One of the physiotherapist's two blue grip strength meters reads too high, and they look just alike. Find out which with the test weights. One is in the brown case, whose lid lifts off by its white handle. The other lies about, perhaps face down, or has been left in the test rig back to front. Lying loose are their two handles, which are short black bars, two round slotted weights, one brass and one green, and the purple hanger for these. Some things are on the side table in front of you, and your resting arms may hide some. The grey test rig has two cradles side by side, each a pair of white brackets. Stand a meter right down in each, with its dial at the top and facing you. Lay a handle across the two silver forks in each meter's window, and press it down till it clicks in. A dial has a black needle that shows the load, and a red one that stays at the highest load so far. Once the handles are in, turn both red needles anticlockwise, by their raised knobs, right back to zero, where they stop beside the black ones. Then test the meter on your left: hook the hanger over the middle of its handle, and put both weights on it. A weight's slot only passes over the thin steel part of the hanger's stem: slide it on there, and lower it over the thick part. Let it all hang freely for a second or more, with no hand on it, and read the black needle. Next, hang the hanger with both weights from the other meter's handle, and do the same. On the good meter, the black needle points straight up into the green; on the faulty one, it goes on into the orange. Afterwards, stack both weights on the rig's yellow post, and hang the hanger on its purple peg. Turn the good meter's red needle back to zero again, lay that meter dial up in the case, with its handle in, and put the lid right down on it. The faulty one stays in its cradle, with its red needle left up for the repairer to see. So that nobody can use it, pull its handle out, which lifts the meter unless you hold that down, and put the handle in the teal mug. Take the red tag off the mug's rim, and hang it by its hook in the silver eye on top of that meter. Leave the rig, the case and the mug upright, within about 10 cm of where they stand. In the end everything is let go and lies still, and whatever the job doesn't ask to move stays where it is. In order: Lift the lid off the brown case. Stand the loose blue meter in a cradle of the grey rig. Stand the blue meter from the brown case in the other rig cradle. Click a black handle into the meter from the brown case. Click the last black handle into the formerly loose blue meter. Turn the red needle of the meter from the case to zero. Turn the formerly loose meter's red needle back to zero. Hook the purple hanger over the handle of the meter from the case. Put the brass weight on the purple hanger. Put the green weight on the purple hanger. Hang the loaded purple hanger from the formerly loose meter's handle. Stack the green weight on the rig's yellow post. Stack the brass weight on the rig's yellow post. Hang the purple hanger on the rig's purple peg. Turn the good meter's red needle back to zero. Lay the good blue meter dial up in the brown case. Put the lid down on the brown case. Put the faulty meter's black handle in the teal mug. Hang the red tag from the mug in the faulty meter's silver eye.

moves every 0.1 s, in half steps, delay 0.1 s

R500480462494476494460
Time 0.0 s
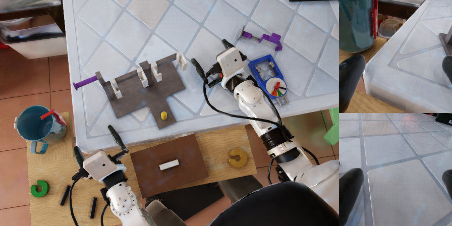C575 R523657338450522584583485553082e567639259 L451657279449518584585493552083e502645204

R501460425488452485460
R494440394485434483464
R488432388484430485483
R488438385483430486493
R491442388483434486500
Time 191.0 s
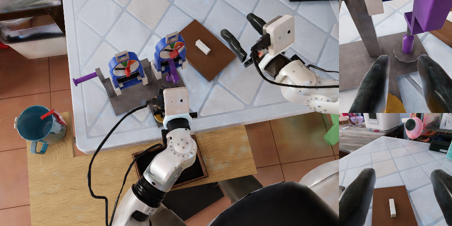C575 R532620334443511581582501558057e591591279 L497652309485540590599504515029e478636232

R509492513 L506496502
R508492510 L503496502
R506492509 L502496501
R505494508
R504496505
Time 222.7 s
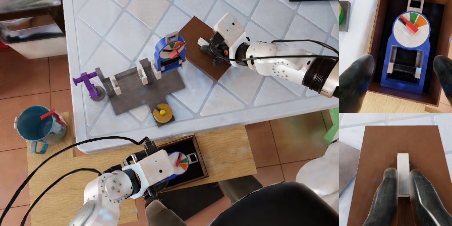C575 R520649334435559548560501580012e581602288 L490652261547582532551504414063e453606209

R465458357500436504490 L412422530555440485500
R466466355499434502490 L415422533555440485500
R472492359499436502490 L426434531548446488500
R476512359500436500490 L440446523541452488500
R479532358500436500490 L466472512524470489500
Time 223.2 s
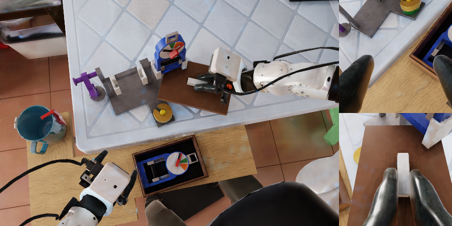C575 R513641306419557514518502598012e586594285 L472640264529562573583522449063e458585194

R484544354499436497490 L482490503512484493500
R484548354498436499490 L491502499502494497500
R488550355498436496490 L493504496
R498538402499458494490 L495506497
R506524449499480494490e498526496 L495506497
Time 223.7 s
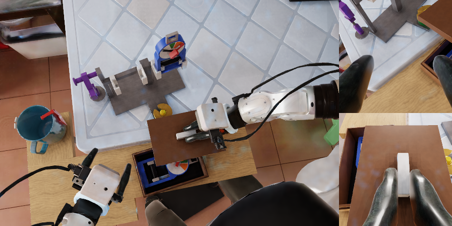C575 R507647278420555477473501596012e584601286 L469637265524554580588522459063e459583194

R510514480499494494490e504512493 L495506497
R506508487 L497504498
R503504488
R504506486
R506506487
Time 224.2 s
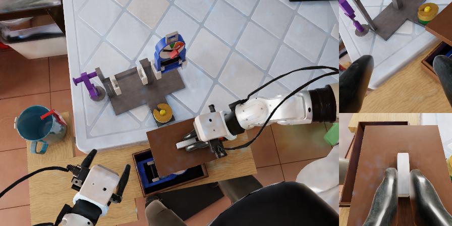C575 R507649275422557474468500595012e584604285 L469638265524555580589521459063e459583194

R504506490
R503504495
hold
hold
hold
